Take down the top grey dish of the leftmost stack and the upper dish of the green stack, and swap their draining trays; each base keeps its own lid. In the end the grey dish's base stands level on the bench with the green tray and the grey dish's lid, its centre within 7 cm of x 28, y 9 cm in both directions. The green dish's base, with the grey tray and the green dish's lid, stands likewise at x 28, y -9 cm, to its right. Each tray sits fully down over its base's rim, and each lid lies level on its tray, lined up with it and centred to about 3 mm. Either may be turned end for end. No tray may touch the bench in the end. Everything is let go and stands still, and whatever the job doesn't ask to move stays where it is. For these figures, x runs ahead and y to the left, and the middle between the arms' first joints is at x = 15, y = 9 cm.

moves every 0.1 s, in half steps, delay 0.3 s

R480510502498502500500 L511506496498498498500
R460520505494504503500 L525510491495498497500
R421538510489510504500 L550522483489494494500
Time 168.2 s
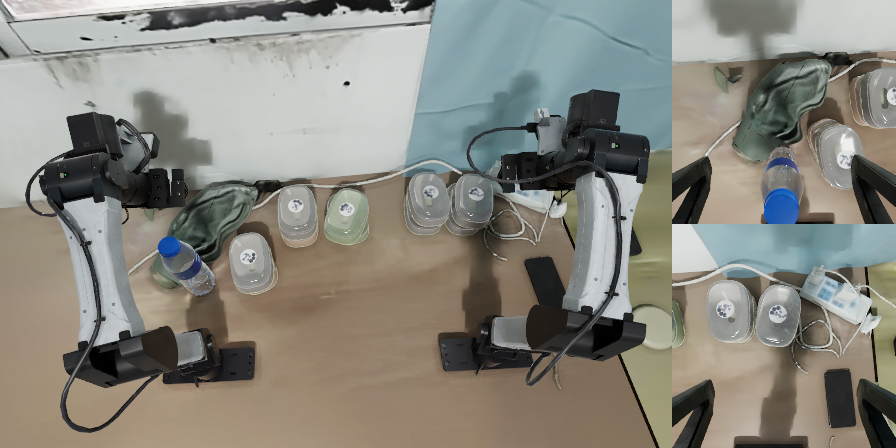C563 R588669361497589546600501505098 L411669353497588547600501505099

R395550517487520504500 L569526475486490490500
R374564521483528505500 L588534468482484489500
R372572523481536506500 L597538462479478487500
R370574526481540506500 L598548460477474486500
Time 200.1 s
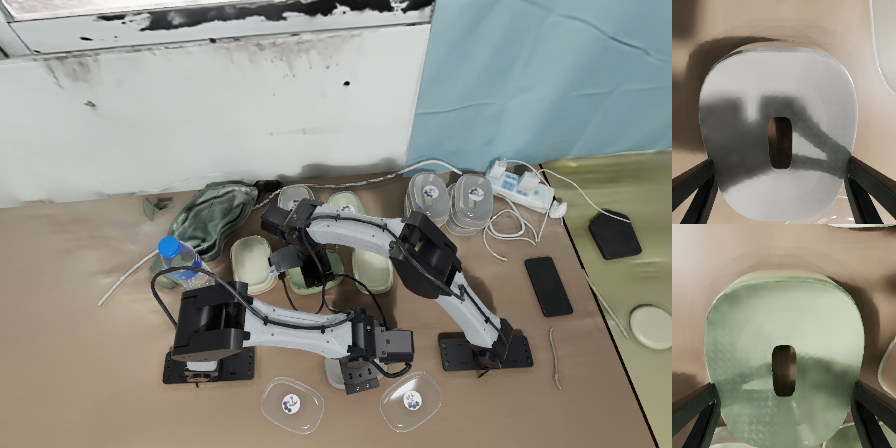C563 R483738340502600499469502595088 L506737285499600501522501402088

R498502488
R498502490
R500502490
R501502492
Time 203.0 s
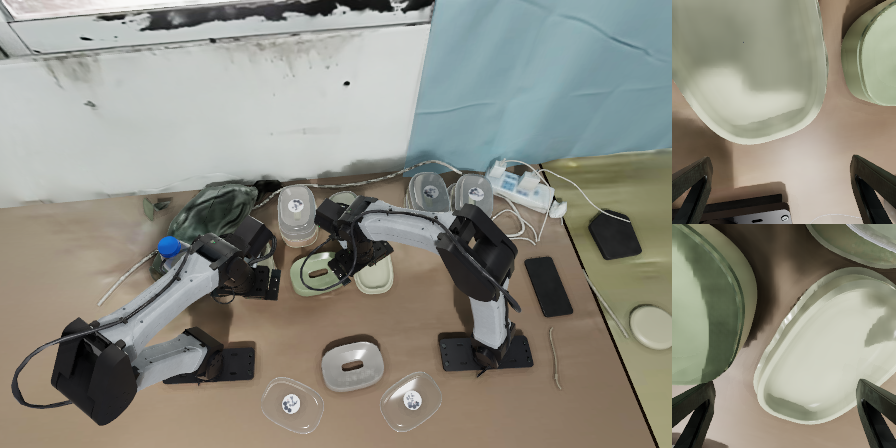C563 R513738340506600496585497553097 L448725325504600508600496497097

R510494521508538509500 L495502538496480501500
R502486520507524507500 L496496523500488500500
R500478522507518507500 L496490523504490499500
R500476522507514507500 L496486525506492499500
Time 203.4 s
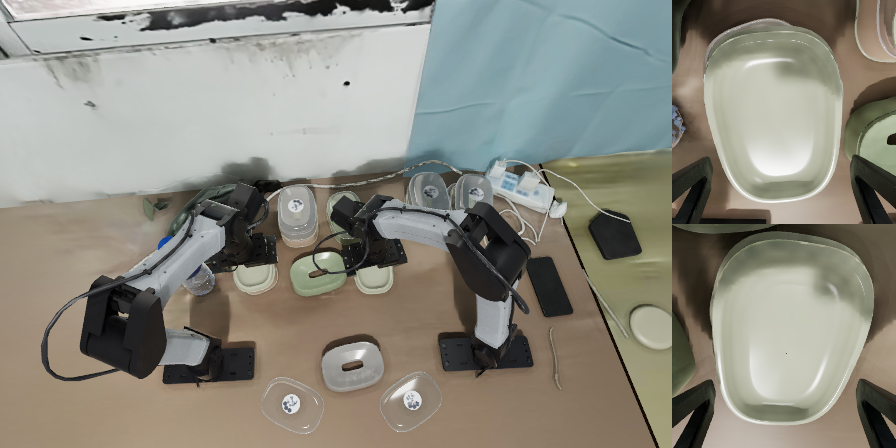C563 R519740341505600495598496521097 L446726338502600505599497517097

R500476522507512507500 L498486525506492499500
R500476522507512507500 L498486523506494499500
R500476522507512507500 L498486523506494499500
R498476521507510507500 L497488519504494499500
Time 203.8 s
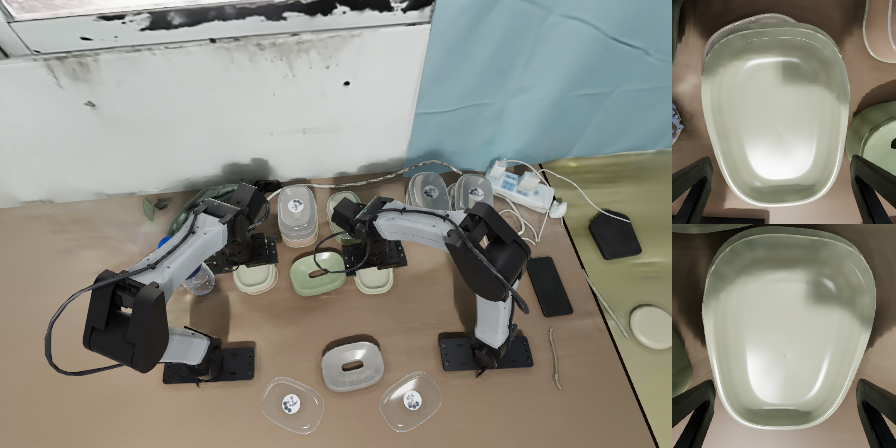C563 R519741340505600495598496518097 L446727338501600504598498518097

R497482515505506505500 L498494513
R496488511 L499498506
R496494509
R495494507
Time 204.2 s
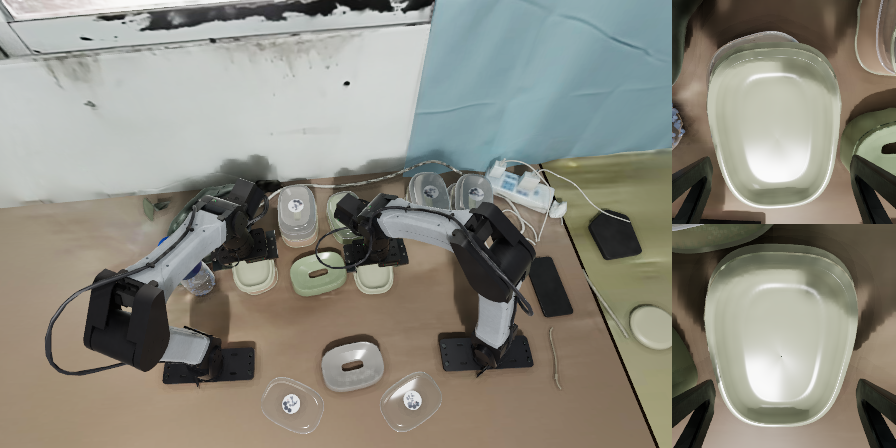C563 R520739342503600497599498513097 L446725340502600506598497521097

R495494505
R495494505
R495496505
R498498502
hold
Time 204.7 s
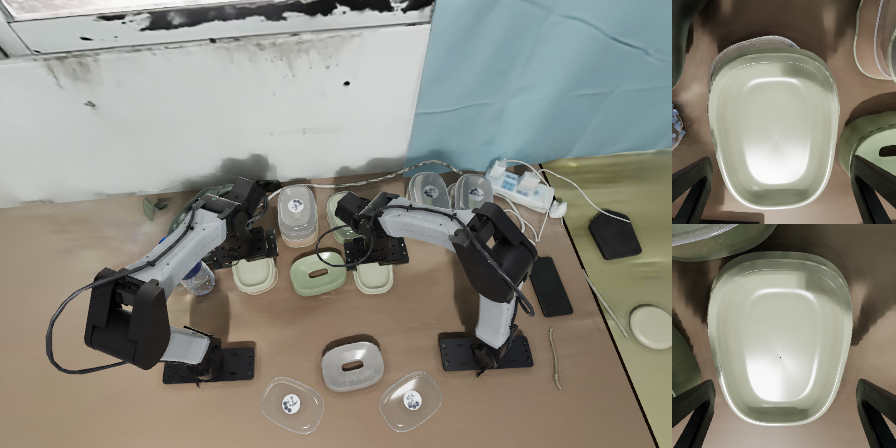C563 R520739343502600497599498512097 L446725341502600506598497521097

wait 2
R500510498500504500500 L499510496496498501500
R497518496500506500500 L501520496492494503500
R499518496500506498500 L501518496492494503500
R506518491497504496500 L501510496
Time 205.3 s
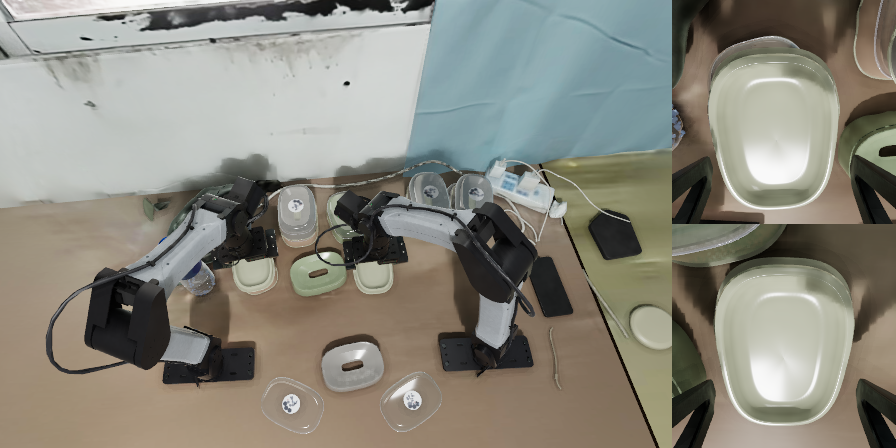C563 R519738343501600498599499512097 L446725341502600506598497522097

R508518488497502494500
R508518488497502494500
R510518488495502495500
R510518488495500495500
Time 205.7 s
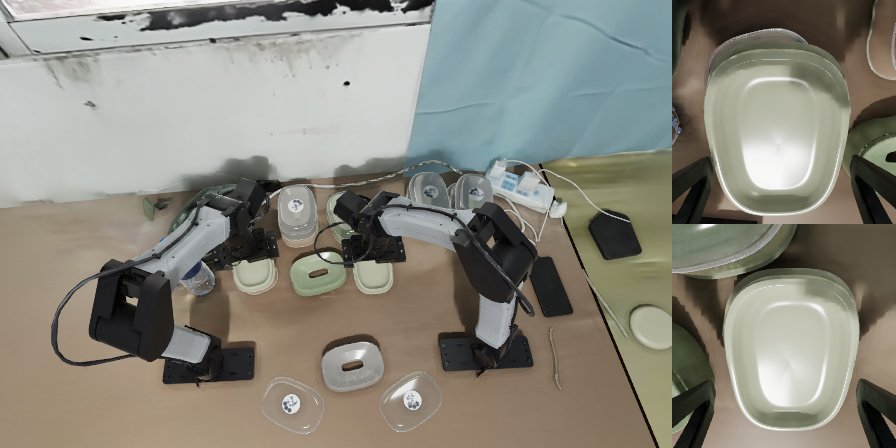C563 R518738344499600500600501510097 L446728340501600502597499524097

R510518488495500495500
R508518488497500494500
R506514491
R505510495
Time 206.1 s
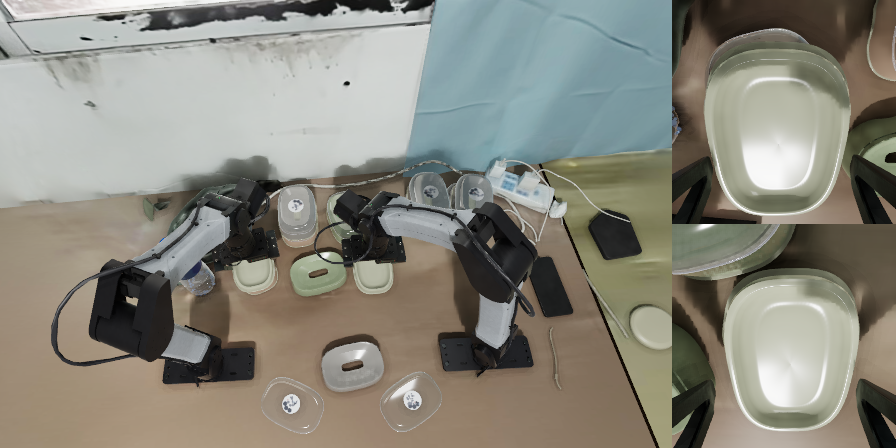C563 R518738344499600500600501509097 L446728340501600502597499525097

R504508497
R502506500
hold
hold
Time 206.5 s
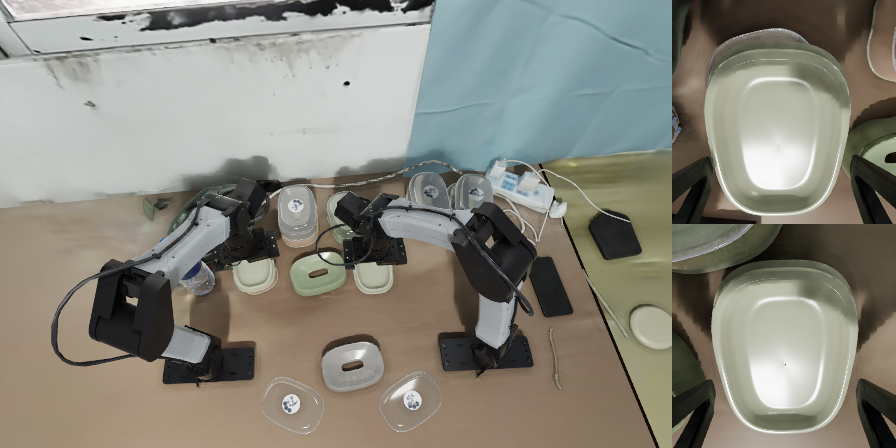C563 R519740343501600498600499508097 L446728340501600502597499525097

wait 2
R500506500 L500506498496504501500
R500514500500498500500 L499514496494506501500
R502516498 L499518496492506501500
R502514498 L499520494491504504500
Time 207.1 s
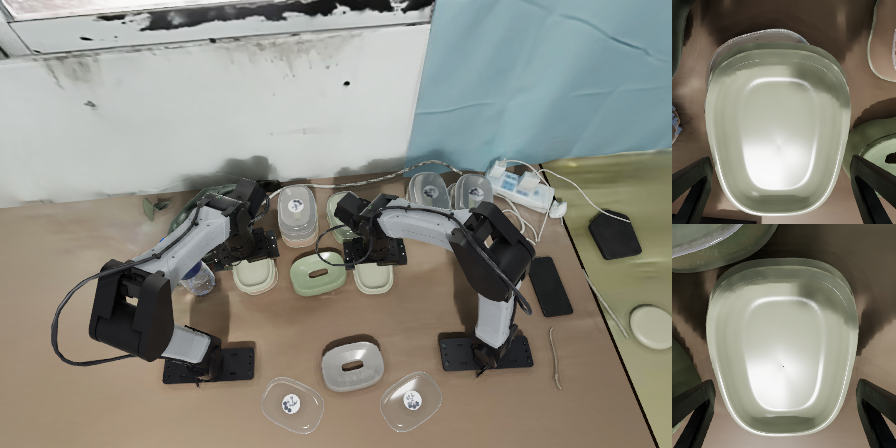C563 R519740343501600498600499508097 L445728340500600502597499525097

R502508498 L499516494492504501500
L499512496494504501500
L499508496
L499508496
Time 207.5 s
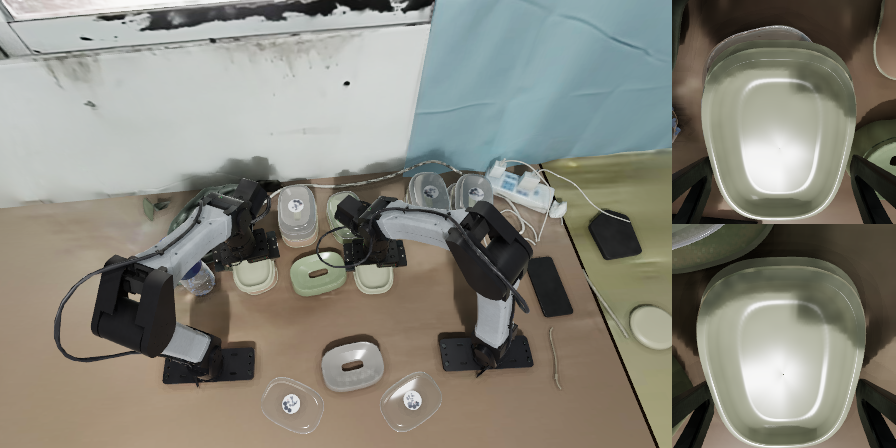C563 R519743343502600498600499508097 L445729340500600500597500525097

R498500500500498500495 L499508496496504501495
R498500500500498500495 L499508496496504501495
R498500500500498500490 L499508496496504501490
R498498500500498500490 L500506498498502500490
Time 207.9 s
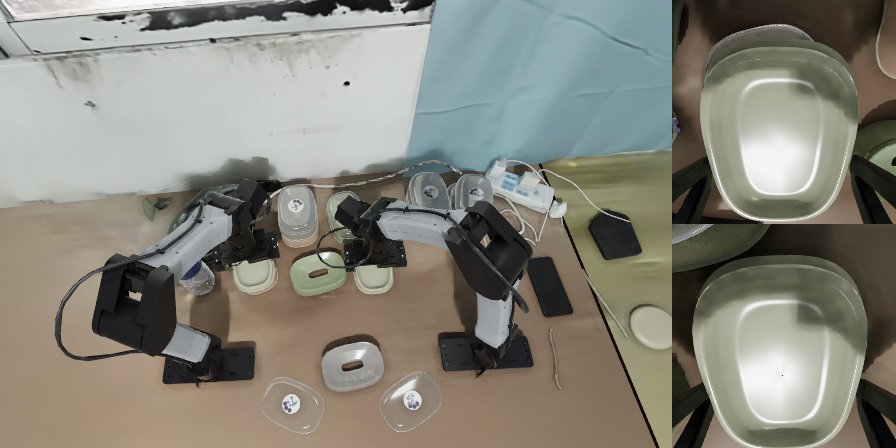C563 R519743343502600498600498508096 L445729340499600500597501525097

R498498500500498500490 L500504498498502500490
R498498500500498500490 L500502498500500500490
R498498500500498502495 L500502498500500500495
R498498500500498502495 L500502498500500500495
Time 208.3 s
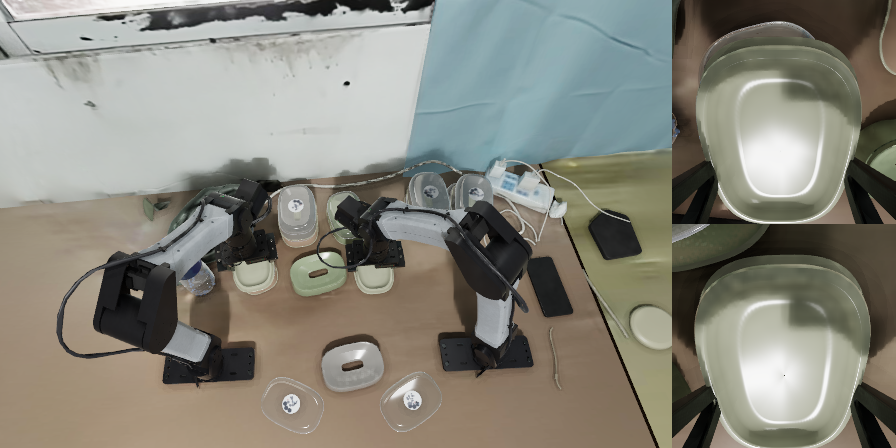C563 R519743343502600498600498508088 L445730340499600499597501523088

R496494503500500502495 L500498500502500500495
R496488503503500504505 L500492500504500497505
R493476505505500507500 L503480504509500496500
R489466508508500511500 L503470506515500493500
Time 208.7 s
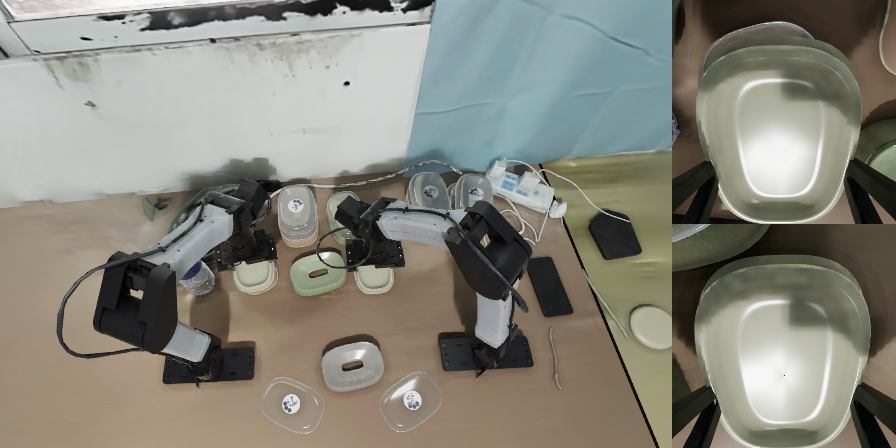C563 R519743343502600498600498509088 L445730340499600499597501523088

R486446511513500516500 L521464492517516493500
R482428513516500519500 L536464477515534495500
R501418508518494521500 L560480450508558499500
R522418500516488519500 L571494432500574502500
R560448481508478511500 L575502421497584507500
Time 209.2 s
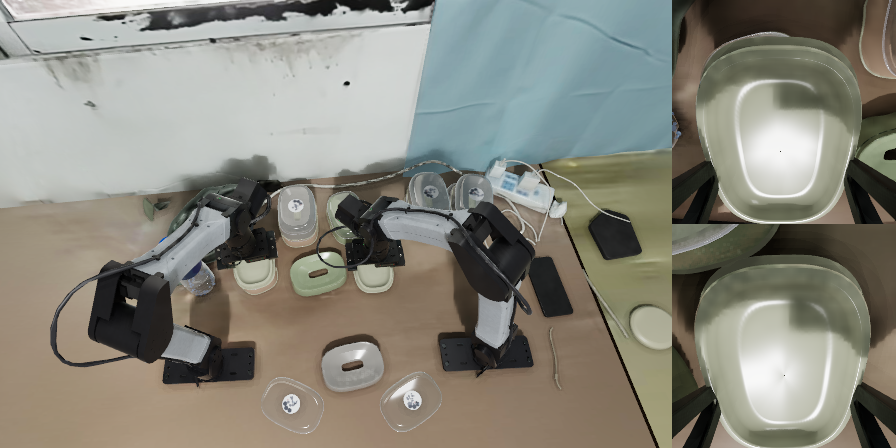C563 R519741344499600500600501509088 L447727340501600505598498518088

R586480470502472502500 L575504419497588507500
R605510461495466493500 L571506422497588507500
R606518458492460491500 L566508425496588509500
R602516459492456491500 L566514425496588509500
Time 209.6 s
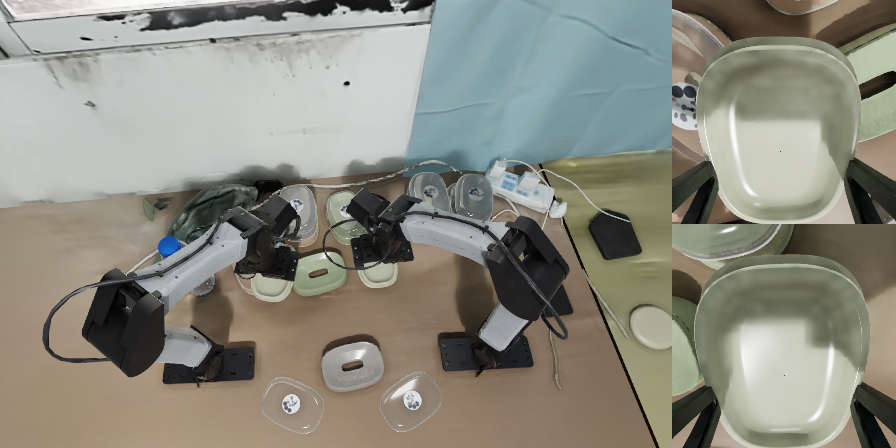C563 R523731343492599507598507517088 L461725331504600506597498478088

R600516459493456493500 L572516428496586509500
R587514464495458495500 L578516435497588507500
R576514470495462497500 L581516443499588504500
R553518480498472498500 L561534465500560498500
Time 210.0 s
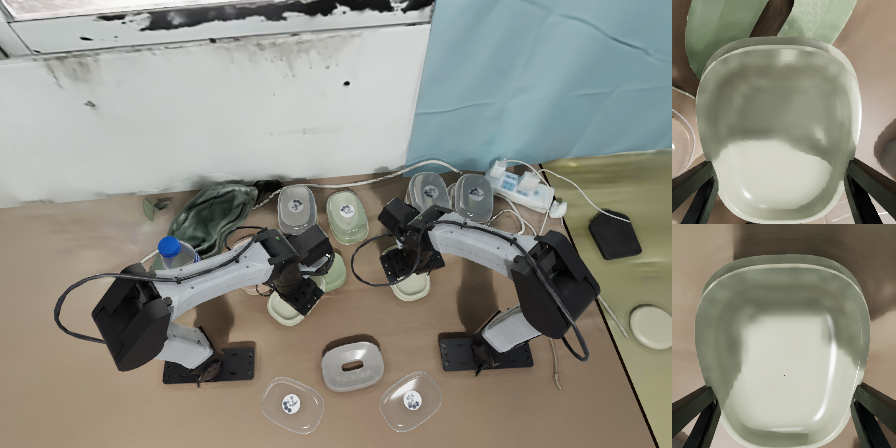C563 R541736336498600501594501534088 L473728318501600501575500434088

R536524487500482500500 L540550483501534496500
R519522494500490502500 L513550496500512498500
R510516498 L490552490497506505500
R504510501 L488538490497502505500
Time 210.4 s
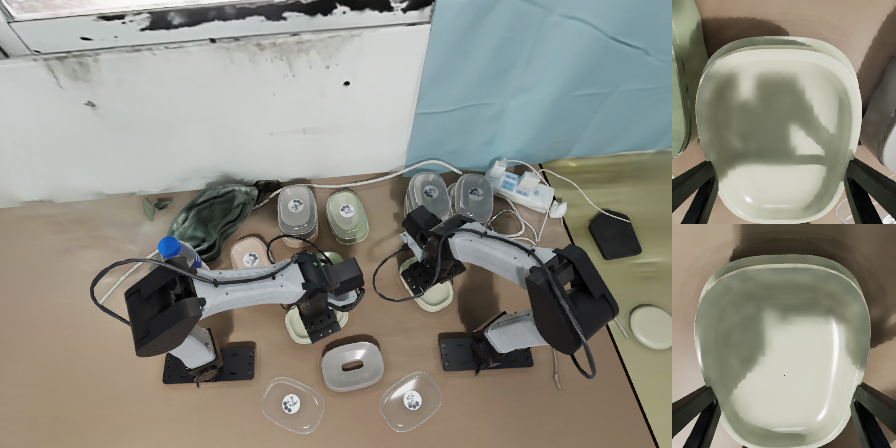C563 R552739331501600497587500549088 L485734310499600500542501409088

R506512499 L490526492
R506508499 L493514493
R506506497 L493508493
R506502499 L493504493
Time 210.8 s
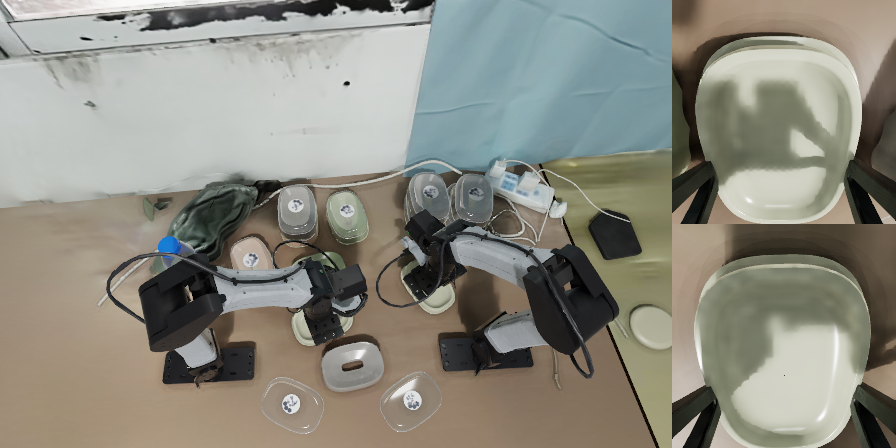C563 R553742331501600498585501553088 L486742309499600500539501408088

R506502499 L493504493
R506502499 L493504493
R506502499 L495504495
L495502495
L493502495
